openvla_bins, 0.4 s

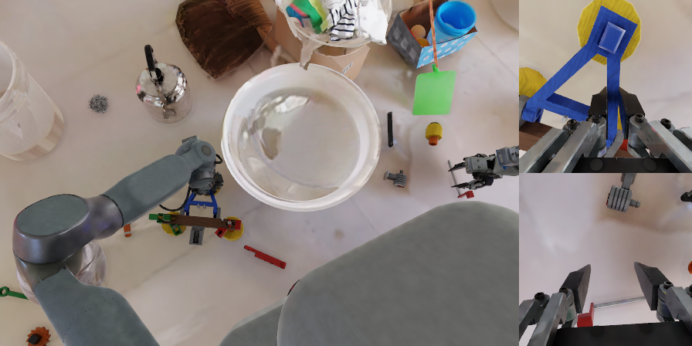R 594 16 1134, -38 25 89, -4 -97 25, 49. L -146 60 1127, 0 31 95, 94 -32 10, 11. Camera 1198, 0 -31 -95

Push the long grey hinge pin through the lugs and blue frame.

183 148 117 114 142 106 125 128 128 128 128 128 128 0
